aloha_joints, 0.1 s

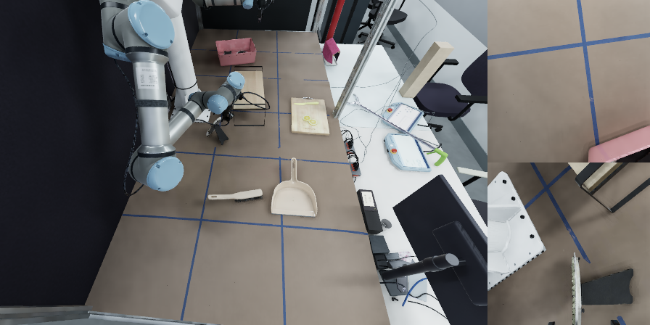R joints 36 -87 128 -90 139 5, 237 -279 201, -37 22 -90, 77 -46 -43, 54. L joints -91 -83 -101 -86 -134 9, 440 833 246, -1 5 -100, -14 -99 -5, 87. Camera 438 -1128 1014, -4 56 -83, 100 7 -1
[-1.590, -1.451, -1.758, -1.496, -2.330, 0.151, 0.99, 0.631, -1.515, 2.240, -1.578, 2.428, 0.089, 0.62]

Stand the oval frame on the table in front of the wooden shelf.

[-1.590, -1.451, -1.758, -1.496, -2.330, 0.151, 1.00, 0.623, -1.516, 2.237, -1.569, 2.423, 0.100, 0.62]
